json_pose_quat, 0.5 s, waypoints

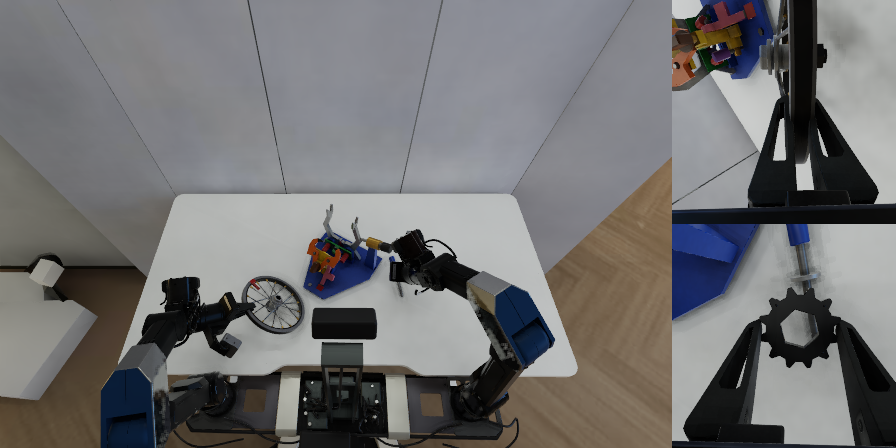R 298 -161 86, 44 14 -89, 0 -99 -15, 47. L 183 238 105, 43 -66 -61, -31 53 -79, 12. Camera -139 4 951, 57 2 -82, 2 -100 -1
{"right": {"position": [0.298, -0.161, 0.086], "rotation": [0.075, -0.971, 0.015, -0.225], "gripper": 0.047}, "left": {"position": [0.183, 0.238, 0.105], "rotation": [0.132, -0.245, 0.864, -0.420], "gripper": 0.012}}

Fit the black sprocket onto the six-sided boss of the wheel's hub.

{"right": {"position": [0.249, 0.038, 0.108], "rotation": [0.230, -0.962, -0.007, -0.148], "gripper": 0.002}, "left": {"gripper": 0.000}}
